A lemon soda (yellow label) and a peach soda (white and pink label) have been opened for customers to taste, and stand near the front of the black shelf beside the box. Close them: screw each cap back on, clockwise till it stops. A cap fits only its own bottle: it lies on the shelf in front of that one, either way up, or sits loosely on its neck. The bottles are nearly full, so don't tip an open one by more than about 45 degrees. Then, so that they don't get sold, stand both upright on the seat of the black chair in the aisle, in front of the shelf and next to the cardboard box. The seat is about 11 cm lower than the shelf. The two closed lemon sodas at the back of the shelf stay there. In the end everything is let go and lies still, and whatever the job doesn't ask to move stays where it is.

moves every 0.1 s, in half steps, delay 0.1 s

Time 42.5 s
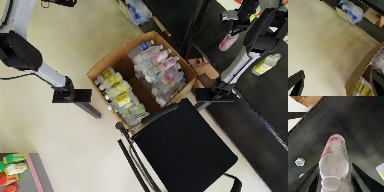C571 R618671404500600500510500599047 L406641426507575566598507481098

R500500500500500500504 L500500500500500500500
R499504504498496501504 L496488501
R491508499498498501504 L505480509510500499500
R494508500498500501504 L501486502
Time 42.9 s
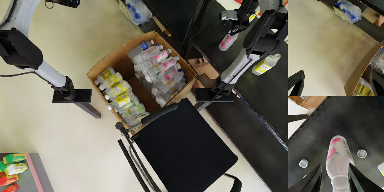C571 R618670404501600501512499599038 L407644427508576565598507480098

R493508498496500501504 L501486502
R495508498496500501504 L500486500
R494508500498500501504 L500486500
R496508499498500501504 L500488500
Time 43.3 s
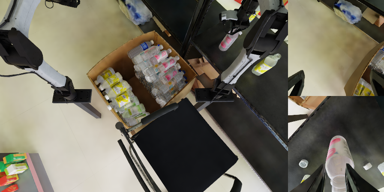C571 R618670404501600501512499599031 L407643427508575565598507480098

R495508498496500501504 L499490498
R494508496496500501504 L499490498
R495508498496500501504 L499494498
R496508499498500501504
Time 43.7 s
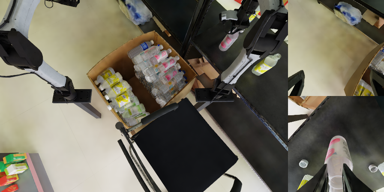C571 R618670404501600501512499599022 L407642427508574567598507480098

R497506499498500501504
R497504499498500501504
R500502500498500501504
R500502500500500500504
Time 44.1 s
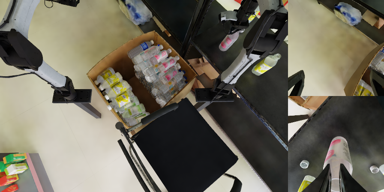C571 R617671403500600500512500599013 L407642427508574567598507480098

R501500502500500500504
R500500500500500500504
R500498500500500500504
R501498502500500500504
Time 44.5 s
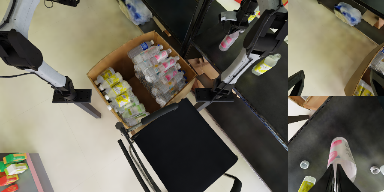C571 R617671403500600499512501599006 L407642427508574567598507480098

R501498502500500500504
R503498501501500497504
R503498501501500497504
hold
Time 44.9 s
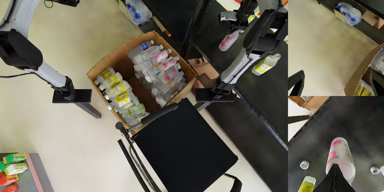C571 R617672403500600499512501599000 L407642427508574567598507480098

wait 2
R498496501
R494492502
R488484502
R484476503
R484458508504500499514
R489442510504500499508
